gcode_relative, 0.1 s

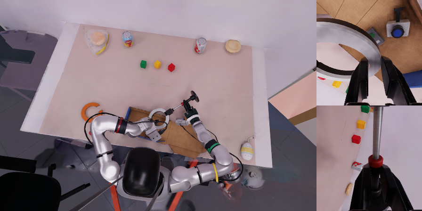R 387 -155 138, 87 45 -17, 3 29 96, 13. L 268 10 86, 30 -13 -94, -56 77 -29, 18. Camera 2 -39 1057, 36 2 -93, 10 -99 2

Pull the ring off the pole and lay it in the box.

T1 G91 G1 X1.0 Y-1.8 Z0.4 A0.0 B-0.2 C-0.3 S0.0
T2 G91 G1 X-1.6 Y0.9 Z2.5 A1.0 B0.9 C0.1 S0.0
